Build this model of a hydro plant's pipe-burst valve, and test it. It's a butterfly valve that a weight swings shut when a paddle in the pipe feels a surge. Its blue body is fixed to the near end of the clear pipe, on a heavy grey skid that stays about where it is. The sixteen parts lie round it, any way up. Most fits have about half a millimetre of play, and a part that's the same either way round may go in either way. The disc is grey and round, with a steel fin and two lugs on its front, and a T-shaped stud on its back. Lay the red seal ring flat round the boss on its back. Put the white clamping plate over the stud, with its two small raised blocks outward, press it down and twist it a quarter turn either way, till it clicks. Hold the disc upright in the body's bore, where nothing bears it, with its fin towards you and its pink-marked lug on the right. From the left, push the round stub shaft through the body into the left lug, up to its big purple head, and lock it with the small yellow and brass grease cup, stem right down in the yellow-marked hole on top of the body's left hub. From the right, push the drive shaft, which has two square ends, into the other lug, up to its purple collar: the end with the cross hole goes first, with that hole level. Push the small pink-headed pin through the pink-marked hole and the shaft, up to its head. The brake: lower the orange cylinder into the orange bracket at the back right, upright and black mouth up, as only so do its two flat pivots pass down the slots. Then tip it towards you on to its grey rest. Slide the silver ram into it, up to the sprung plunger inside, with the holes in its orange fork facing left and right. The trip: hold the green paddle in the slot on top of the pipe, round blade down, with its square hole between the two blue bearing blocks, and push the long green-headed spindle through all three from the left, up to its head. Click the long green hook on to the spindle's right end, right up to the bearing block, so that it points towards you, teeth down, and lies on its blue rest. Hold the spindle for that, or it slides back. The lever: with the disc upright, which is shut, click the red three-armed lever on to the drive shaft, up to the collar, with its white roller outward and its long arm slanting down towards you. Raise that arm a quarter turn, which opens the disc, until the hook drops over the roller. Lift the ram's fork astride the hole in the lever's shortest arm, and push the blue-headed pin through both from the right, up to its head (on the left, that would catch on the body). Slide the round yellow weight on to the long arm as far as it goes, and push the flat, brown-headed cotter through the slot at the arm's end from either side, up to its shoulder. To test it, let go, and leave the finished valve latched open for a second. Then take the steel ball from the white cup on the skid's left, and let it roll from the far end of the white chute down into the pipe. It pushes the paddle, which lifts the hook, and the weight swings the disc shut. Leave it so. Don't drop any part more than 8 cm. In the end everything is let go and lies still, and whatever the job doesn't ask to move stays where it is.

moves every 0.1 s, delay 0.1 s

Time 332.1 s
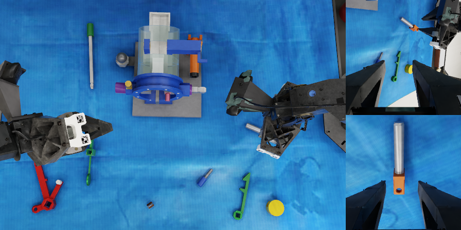C578 R565688282507600497540500592029 L479641274574559532561421504022

hold
hold
hold
hold
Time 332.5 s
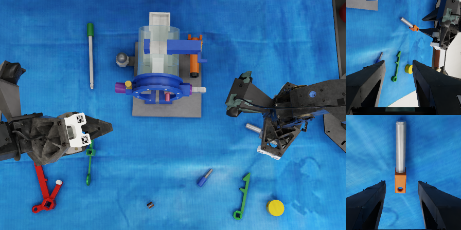C578 R565687282507600497539500592029 L479641274574559532561421504022

hold
R500511499499501499500
R501520498499503499500
R503522499499503498500
R507522500500502497500
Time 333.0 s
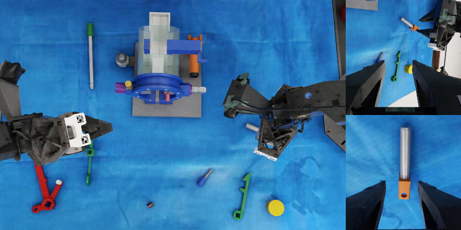C578 R563689281506600496540501592029 L479641274574559532561421504022

R508521501500502497500
R509520501500501497500
R509517501500501497500
R509515501501501497500
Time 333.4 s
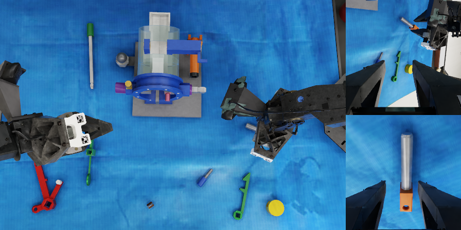C578 R563695281506600495541502591030 L479641274574559532561421504022

R509514501
R509514501
R509512502
R509511502
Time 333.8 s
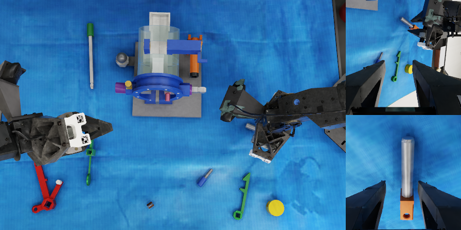C578 R563698281506600495541502591030 L479641274574559532561421504022

R509510501
R510508501
R509507501
R509506501
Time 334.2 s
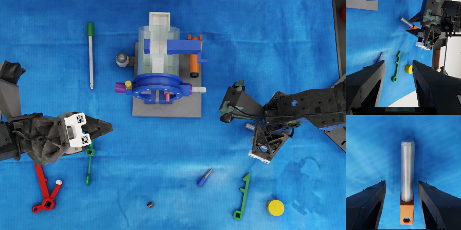C578 R563700281506600495541502591030 L479641274574559532561421504022

R509506501
R509506502500501497471
R509506502500501497471
R507504501500501498484
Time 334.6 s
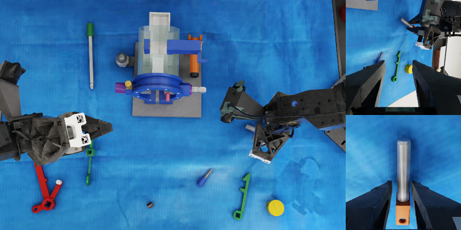C578 R564700281507600495541501591014 L479641274574559532561421504022

R506503501500500498490
R505503501500500499490
R505503501500501499490
R505503501
R505503501
R505503501
R505503501
R505503501
R505503501
R505503501
R505503501
R505503501
R505503501
R505503501
R505503501
R505503501
R505503501
R505496501 L502499492504495504520
R505489501 L505497484508490507520
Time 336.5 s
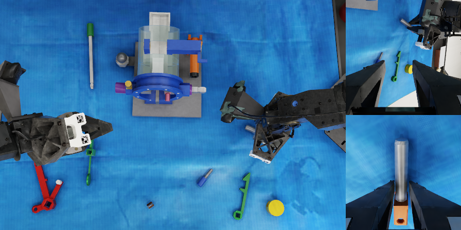C578 R564700281507600495541501591011 L479642274573559533562421504026

R504482501 L508496475510488509512
R501479501 L508495473511487510500
R487478500498507503490 L508495474511486511500
R473478499495513507490 L507495474510486511500
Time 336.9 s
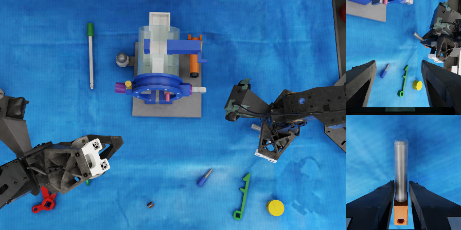C578 R566696281510599495542500591011 L482641267560562551569428505041

R463477499493518510490 L504496482506491506500
R460475500492520510490 L501497491502496502500
R458474499492521511490 L500497496
R458474499492521511490 L500497498
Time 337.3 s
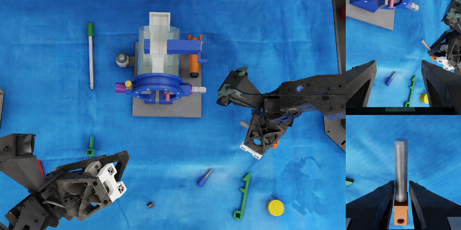C578 R556689280499599487559511580011 L484640262550562561574433507041

R458473499492521511490 L500497498
R457473500492520511490 L500497498
R457472501492520512490 L499498499
R458473501492520512490
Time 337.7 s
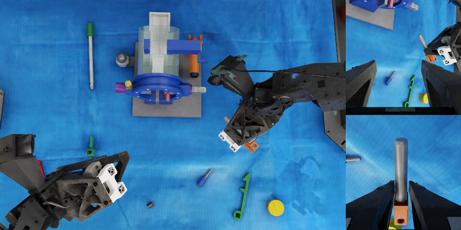C578 R544682278485597480574525562011 L484640262549562561574433508041

R458472501492521512490 L499499499
R457472501492520512490
R457472502492520511490
R457472502492520511490
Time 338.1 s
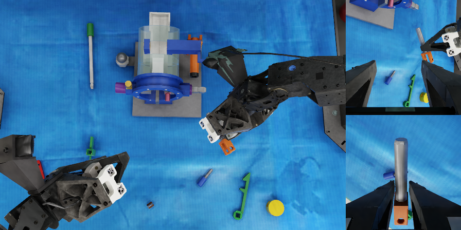C578 R531674277468592476583539539011 L484640262550562561574433508041

R458473502492520511490
R458473502492520511490
R458473501493519511490
R458473499493519512490
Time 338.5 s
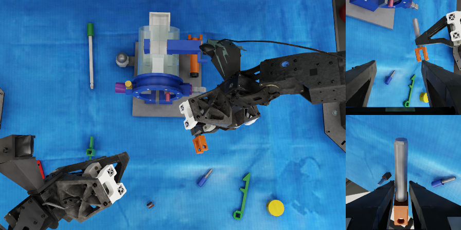C578 R518667278453585478586550512011 L484640262550562561574433508041

R459472497493518512490
R459472498494518512490
R471479499496511508490
R474480500497509508490
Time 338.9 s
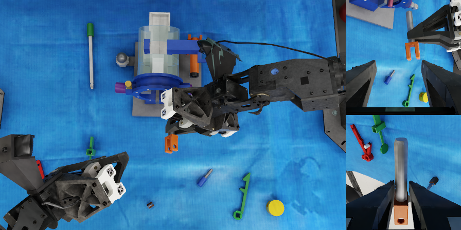C578 R506661277440578483580559487011 L484640262550562561574433508041

R474480500497510508490
R474479500497510508490
R481483499499505506490
R483484500499505506490
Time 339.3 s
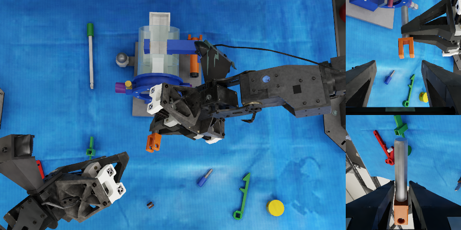C578 R499657276434574488574562474011 L484640262550562561574433508041

R484485500499505506490
R484484499499504506490
R486485499500503505490
R487485500499504505490
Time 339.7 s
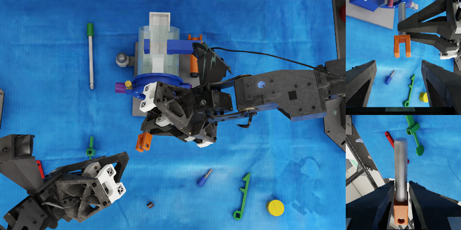C578 R495655276431571490570564469011 L484640262550562561574433508041

R487486500499504505490
R487485499500503505490
R489486500500502505490
R492488500500501504490
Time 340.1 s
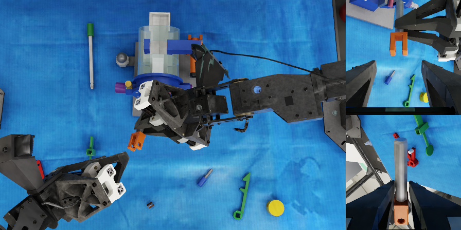C578 R493654276429570493567565463011 L484640262550562561574433508041

R493489500500500503490
R494490500501499503490
R495490500501499503490
R495490500501499503490
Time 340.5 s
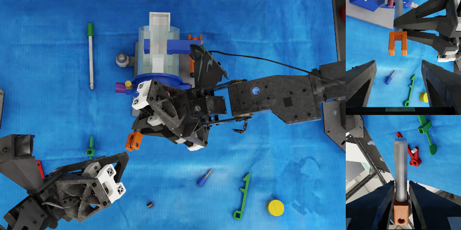C578 R492653276428569493566565462011 L484640262550562561574433508041

R496491500
R496492500
R498494500
R499496500
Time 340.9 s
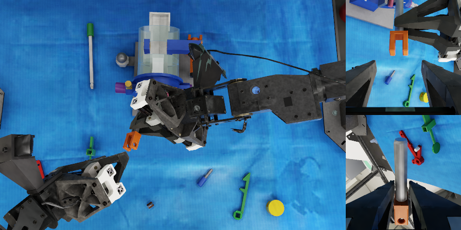C578 R491651276427568493565566463011 L484640262550562561574433508041

R500497500
R500498500
R500498501
R500498500
R500498500
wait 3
L505506505
L508511509501499499500
L510513511
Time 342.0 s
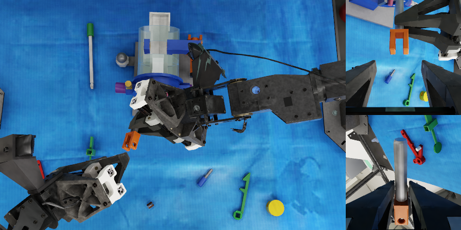C578 R490651276426567493565567463011 L484640262551562560573433507041

L510514512
L509514511
L508512509
L507511509
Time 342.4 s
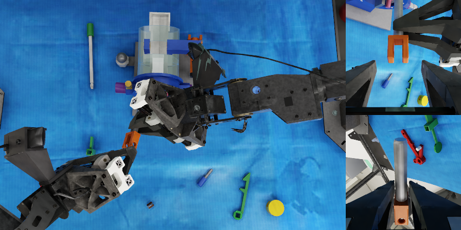C578 R490651276426567493564567463011 L487643265551561561573432508041

L506511508
L505509507
L504509507
L505509508
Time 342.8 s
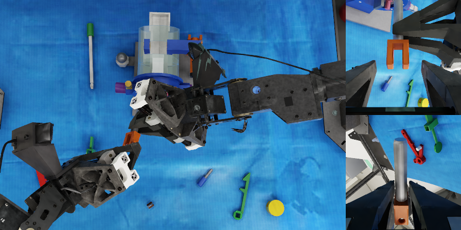C578 R490651276426567493564567463011 L489645267551561561572432508041

L504508507
L503507505
L502506503
L502506503
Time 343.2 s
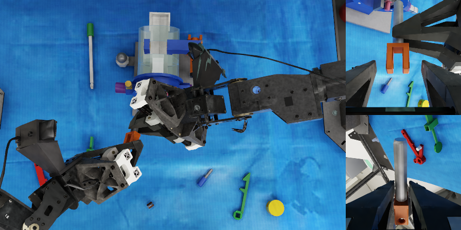C578 R490651276426567493564567463011 L489646268551561561572432508041

L502506503501499501460
L502505503501499500460
L501503503501499500473
L501503502501499500478
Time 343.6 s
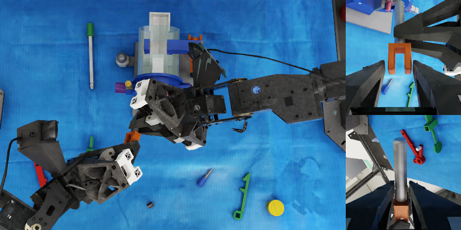C578 R491651276426567493565567464011 L489647268551561561573432508023

L501502502501499500478
L501501502501499500478
L501501502
L501501501
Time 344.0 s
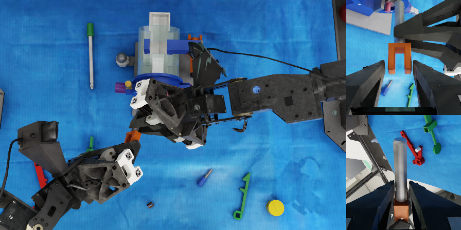C578 R491651276427568494565567464011 L490647268551560562572431508023

R499498499
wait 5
L500502501
hold
R500499499500500500514
R500500499500500500509 L500501502
R500500500500500500506 L500501502
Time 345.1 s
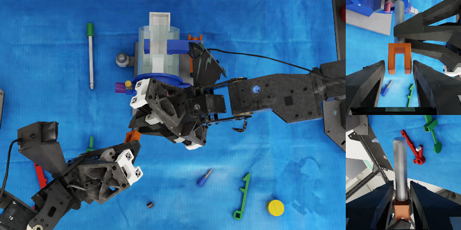C578 R491651276426567493565567463013 L490647268551560562572431508023

R501503502 L500500499
R502502501
R502502501
R501502501
R501502501
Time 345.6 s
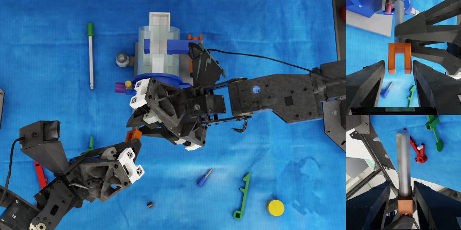C578 R490650276426567493564567462020 L490648269550560562572432508023

R508495501
R516488502
R521484502
R523483503
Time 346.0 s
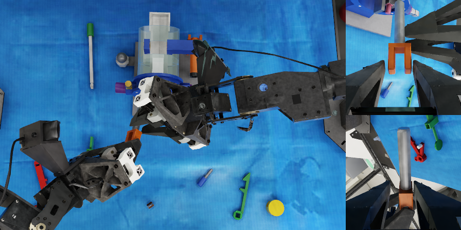C578 R493647276426567493564567463020 L490647269550560562572432508023

R517496502
R510504501
R506510500
R504511500
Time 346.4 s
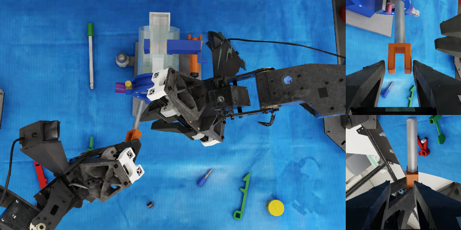C578 R497641277425566493563568462020 L490648269550560562572432508023

R504509500
R504509500
R503508500
R501504500
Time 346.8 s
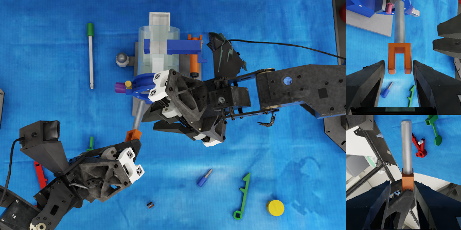C578 R497643277426567493564567463020 L490648269550560562572432508023

R500503499
R500503500
R500502500
R500502500
R500502500
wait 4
R508498502505495500500 L507496502502501507490
R516496504510489499500 L514493503504502514490
R522491506513486499500 L520503509506500518490
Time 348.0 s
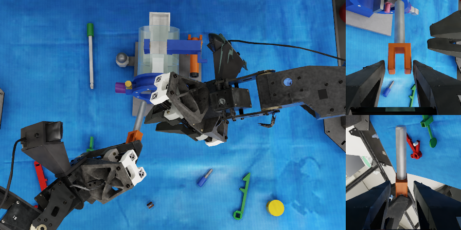C578 R499644277427568493567568469020 L491646268548561562576435505023

R524489508513486500500 L523513513507497519490
R523488510512487500500 L526522510506497520490
R523489510512487500500 L528526505504498520490
R516492508508492500500 L520521502502499513490
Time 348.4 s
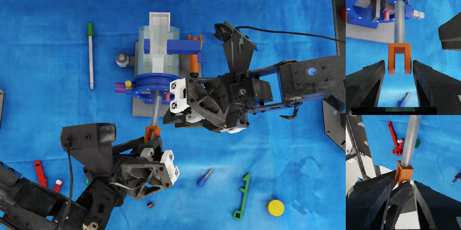C578 R507642278430571490571570495020 L500650271533565568589455500023

R514493507507493500500 L520521499500500511490
R515493507508492500500 L523525495499502512490
R515492508508492500500 L524527495498503513490
R515492508508492500500 L523530498499502513490
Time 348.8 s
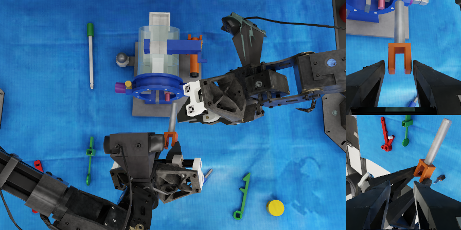C578 R513640279431572490571569510020 L508659269524569568595470497023

R515493508508491500500 L522533502501502512490
R516493508509491500500 L522534503502502511490
R511495507506495500500 L515521503501501507490
R511495506506495500500 L511521509504499506490
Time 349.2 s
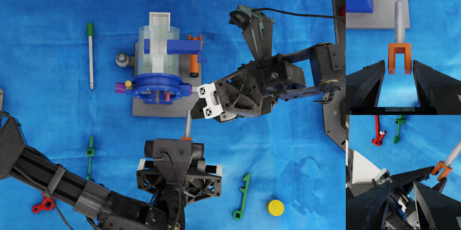C578 R518638280433574489570567526020 L515671269516571569599485492023

R513495506507493500500 L511524514507498506490
R514494507508491500500 L512530519509498507490
R509496507505495500500 L510528525513497505490
R504498505 L507524528515496504490
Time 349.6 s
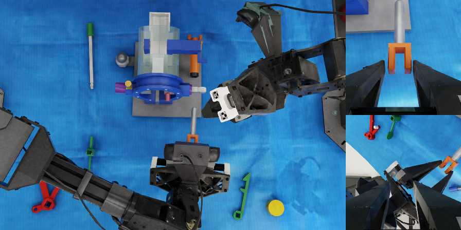C578 R522637281434575489567564538020 L519681273510565575600494492023

R501499504 L505516523513497502490
R500499503 L503511521512497501490
R500498503 L502507520511497500490
R500499503 L501505518510497499490
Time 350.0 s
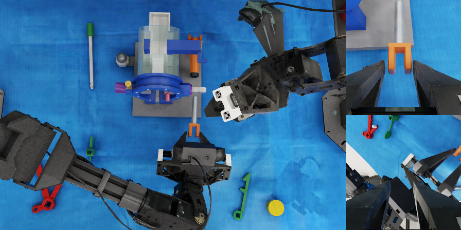C578 R523637281435575489567564539020 L520688280506554584600499494023

R500499503 L501503517508497499490
R500499503 L501500513506498498490
L501498511503498498490
L501497511
